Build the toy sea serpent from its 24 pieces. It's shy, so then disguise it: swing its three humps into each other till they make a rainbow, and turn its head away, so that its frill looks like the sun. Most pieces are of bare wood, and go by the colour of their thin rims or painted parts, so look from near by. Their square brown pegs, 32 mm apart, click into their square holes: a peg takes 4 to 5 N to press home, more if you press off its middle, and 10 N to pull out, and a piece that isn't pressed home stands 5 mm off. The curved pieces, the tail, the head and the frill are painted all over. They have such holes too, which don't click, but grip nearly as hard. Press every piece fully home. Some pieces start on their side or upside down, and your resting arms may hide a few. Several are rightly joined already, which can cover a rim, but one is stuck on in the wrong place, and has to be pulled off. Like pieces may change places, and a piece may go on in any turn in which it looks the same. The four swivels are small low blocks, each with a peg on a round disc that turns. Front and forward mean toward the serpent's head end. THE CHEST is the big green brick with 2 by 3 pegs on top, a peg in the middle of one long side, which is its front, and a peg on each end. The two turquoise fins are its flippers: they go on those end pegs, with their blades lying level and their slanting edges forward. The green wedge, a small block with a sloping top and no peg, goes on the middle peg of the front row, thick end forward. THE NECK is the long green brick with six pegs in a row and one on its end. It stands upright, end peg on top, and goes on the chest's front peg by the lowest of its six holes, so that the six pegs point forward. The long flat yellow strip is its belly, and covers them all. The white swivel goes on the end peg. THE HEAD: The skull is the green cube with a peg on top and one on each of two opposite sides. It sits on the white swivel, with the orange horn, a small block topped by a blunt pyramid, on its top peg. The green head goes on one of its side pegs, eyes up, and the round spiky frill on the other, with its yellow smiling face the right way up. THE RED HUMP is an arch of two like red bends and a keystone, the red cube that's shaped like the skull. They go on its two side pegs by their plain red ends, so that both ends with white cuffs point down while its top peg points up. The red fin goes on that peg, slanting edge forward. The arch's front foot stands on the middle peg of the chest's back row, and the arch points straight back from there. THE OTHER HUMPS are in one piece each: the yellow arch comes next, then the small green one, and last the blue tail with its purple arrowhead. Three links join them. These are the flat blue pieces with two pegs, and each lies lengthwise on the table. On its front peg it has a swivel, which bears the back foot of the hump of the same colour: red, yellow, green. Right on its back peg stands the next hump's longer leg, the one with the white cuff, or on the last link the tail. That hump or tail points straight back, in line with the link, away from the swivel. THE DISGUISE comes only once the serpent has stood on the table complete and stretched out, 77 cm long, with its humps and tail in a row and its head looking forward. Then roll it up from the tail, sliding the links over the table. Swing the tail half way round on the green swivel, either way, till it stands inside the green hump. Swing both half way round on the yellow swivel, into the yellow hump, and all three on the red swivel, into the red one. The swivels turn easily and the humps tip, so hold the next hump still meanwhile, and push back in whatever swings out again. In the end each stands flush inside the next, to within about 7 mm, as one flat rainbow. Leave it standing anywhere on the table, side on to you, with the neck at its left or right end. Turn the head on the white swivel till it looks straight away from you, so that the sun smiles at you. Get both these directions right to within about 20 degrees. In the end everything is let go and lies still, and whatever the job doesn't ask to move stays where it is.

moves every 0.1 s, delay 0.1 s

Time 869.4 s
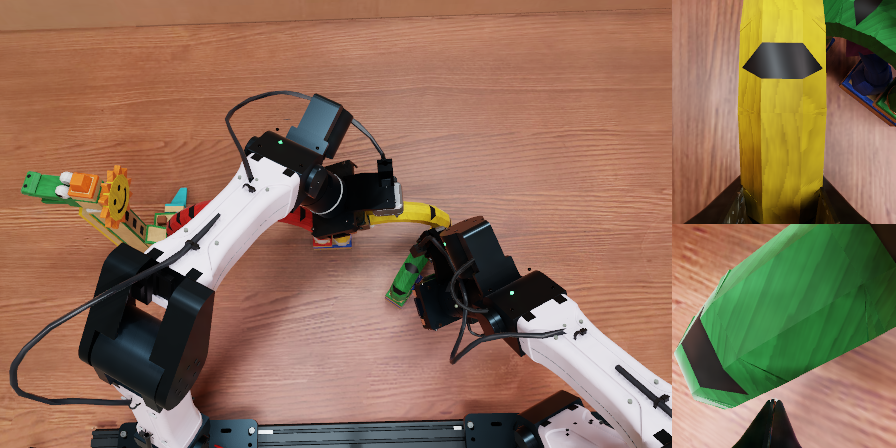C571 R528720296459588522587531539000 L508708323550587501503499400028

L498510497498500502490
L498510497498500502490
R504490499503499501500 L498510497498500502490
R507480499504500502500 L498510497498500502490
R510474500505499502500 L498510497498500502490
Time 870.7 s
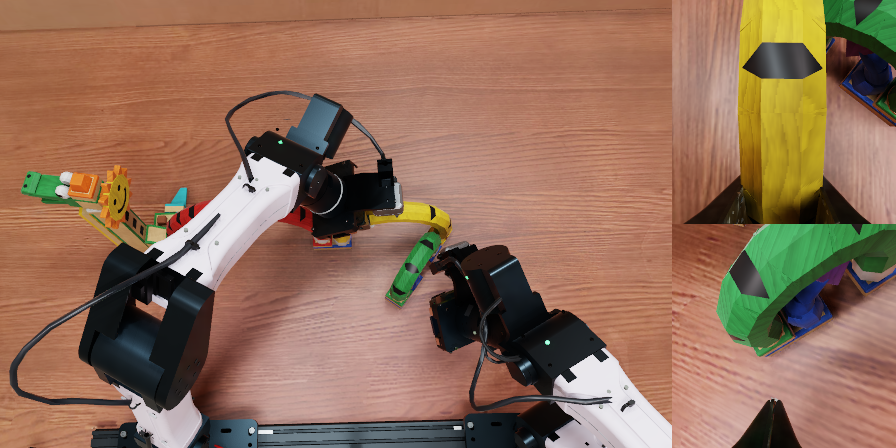C571 R532712291460584536589527537000 L508708323550587501503499400028

R503500500507513499500 L498510497498500502490
R504500501507514499500 L498510497498500502490
R505500502507514499500 L498510497498500502490
R505500502508515500500 L498510497498500502490
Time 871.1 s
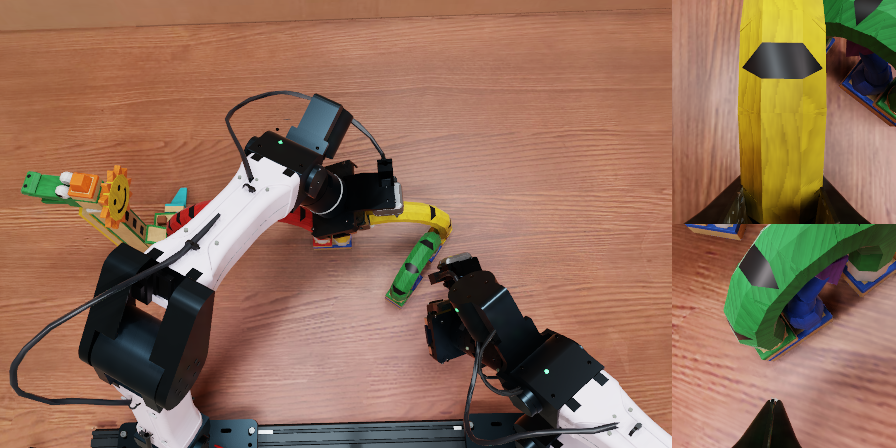C571 R531712289463581545592525532000 L508708323550587501503499400028

R505500502508515500500 L498510497498500502490
R506499503508515500500 L498510497498500502490
R506498504509516499500 L498510497498500502490
R506498504509516499500 L498510497498500502490
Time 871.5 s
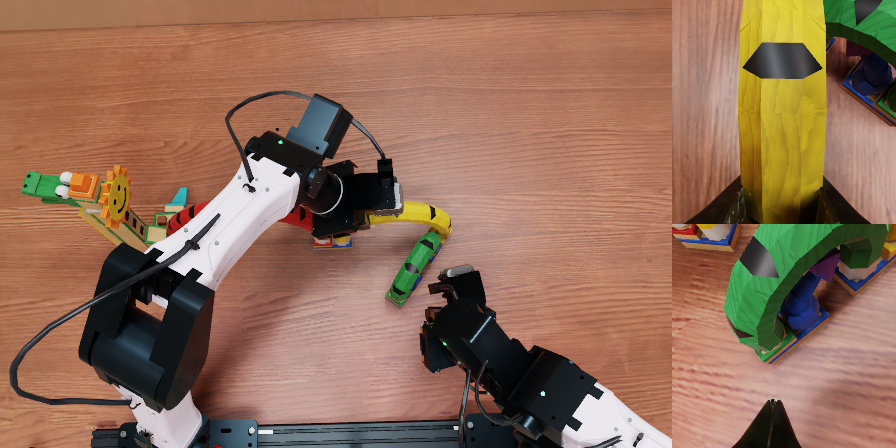C571 R530713288467577554594522525000 L508708323550587501503499400028

R507499504509516499500 L498510497498500502490
R508504509507515499500 L498510497498500502490
R507506512506512499500 L498510497498500502490
R507508512504509497500 L498510497498500502490
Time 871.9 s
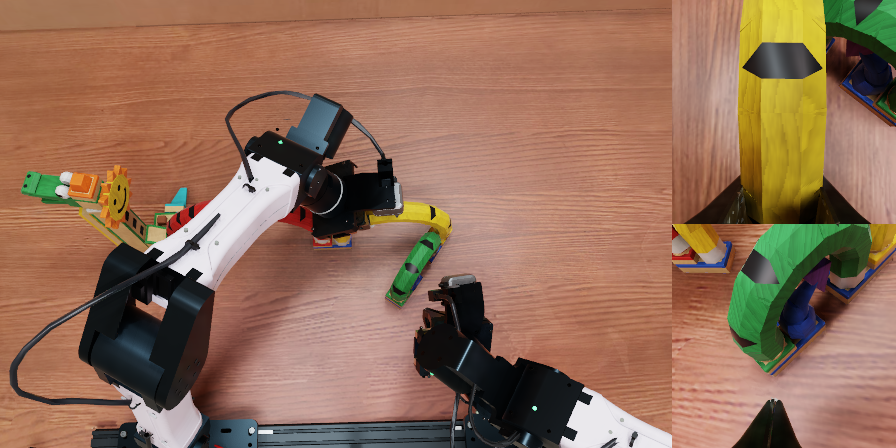C571 R530713289473572564596522515000 L508708323550587501503499400028

R506507508502505497500 L498510497498500502490
R504506507502504497500 L498510497498500502490
R503505508502504498500 L498510497498500502490
R504507508502504498500 L498510497498500502490
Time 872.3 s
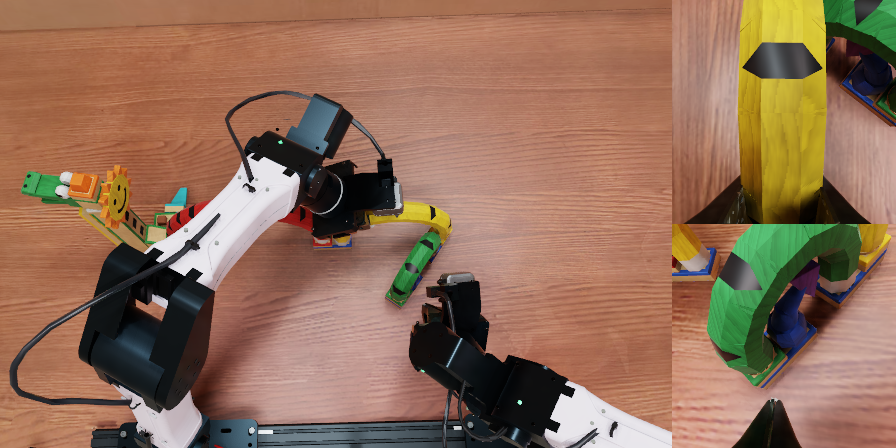C571 R529715291476571566597521513000 L508708323550587501503499400028

R504508508502504498500 L498510497498500502490
R505506506501503497500 L498510497498500502490
R507504505501503497500 L498510497498500502490
R507501504501503498500 L498510497498500502490
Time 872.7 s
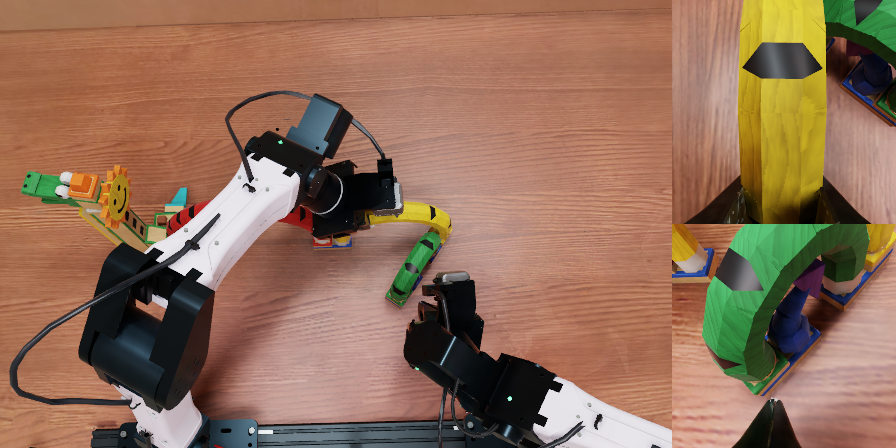C571 R528717292476571567597521513000 L508708323550587501503499400028

R507501504501503498500 L498510497498500502490
R506500504501503498500 L498510497498500502490
R506500504501503498500 L498510497498500502490
R506500504501503498500 L498510497498500502490
R506500504501503498500 L498510497498500502490
R506500504501503498500 L498510497498500502490
R505500503501502498500 L498510497498500502490
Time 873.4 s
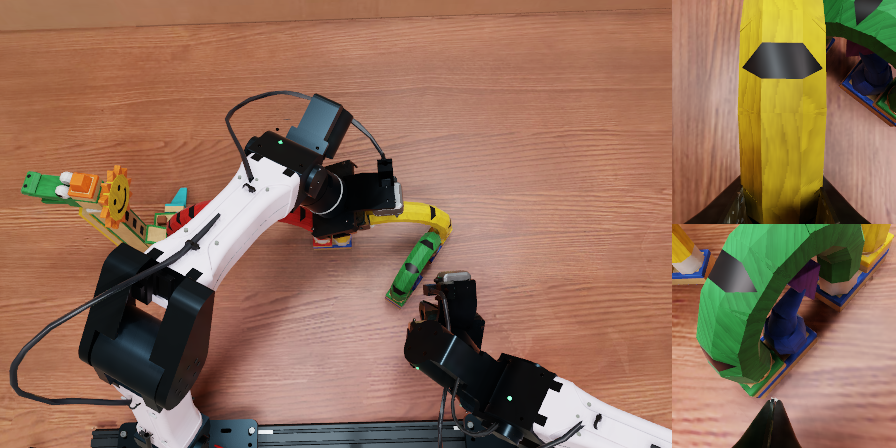C571 R529717292478571567597520511000 L508708323550587501503499400028

R503500502 L498510497498500502490
R502500501 L498510497498500502490
L498510497498500502490
L498510497498500502490
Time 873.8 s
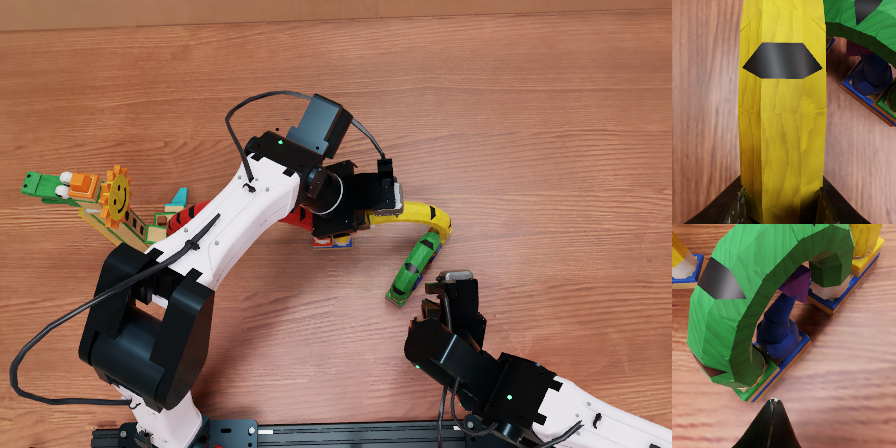C571 R530717293480570568598519510000 L508708323550587501503499400028

L498510497498500502490
R500500500 L498510497498500502490
L498510497498500502490
L498510497498500502490
L498510497498500502490
L498510497498500502490
L498510497498500502490
L498510497498500502490
L498510497498500502490
L498510497498500502490
L498510497498500502490
L498510497498500502490
L498510497498500502490
L498510497498500502490
L498510497498500502490
L498510497498500502490
L498510497498500502490
R491498509501500502500 L498510497498500502490
R483497517 L498510497498500502490
R480492518502500503500 L498510497498500502490
R479486516502499505500 L498510497498500502490
